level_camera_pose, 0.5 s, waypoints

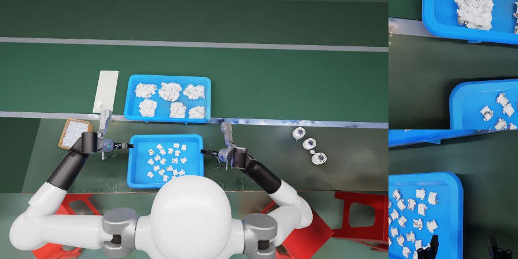R 73 1122 274, -40 86 31, 91 42 2, 69. L -345 1116 297, 27 94 20, 96 -28 0, 69. Camera 1246, 0 94 33, 100 0 0
R518781318460586531591542502069 L414779324527594520596472500069

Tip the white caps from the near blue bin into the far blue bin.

R517781317460587529591542501069 L414781320527595517596472501069
